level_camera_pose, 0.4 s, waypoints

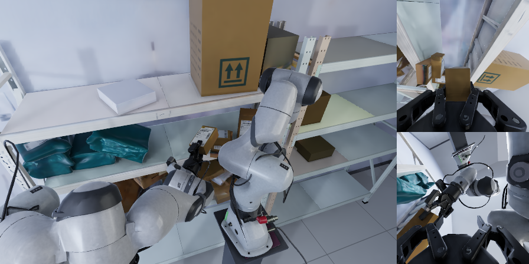R 113 710 707, -84 -42 -34, 50 -37 -78, 88. L 14 699 800, 35 -12 93, -22 -97 -4, 57. Camera 907, 0 61 80, 100 0 0
R528677427416458466550463422088 L504675450535488593478403496057

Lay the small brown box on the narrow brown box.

R529677426417457465551465421088 L517684481547497588496400499018
